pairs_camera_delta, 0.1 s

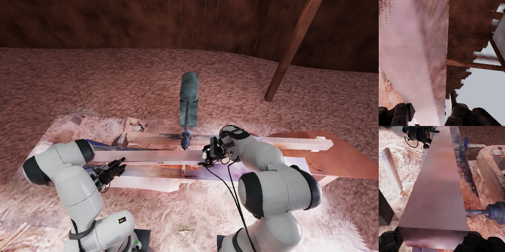R 59 205 1106, -81 33 49, 6 -78 62, 77. L -417 228 1153, 66 -62 42, -13 -64 -76, 50. Camera 1150, 1 -63 -77

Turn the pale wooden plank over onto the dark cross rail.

R: position x=+1 y=+4 z=+2 rotation rx=-0.6 ry=+0.1 rz=-0.2 grip=-27 | L: position x=-2 y=+9 z=-4 rotation rx=+0.4 ry=+0.9 rz=+0.5 grip=-21
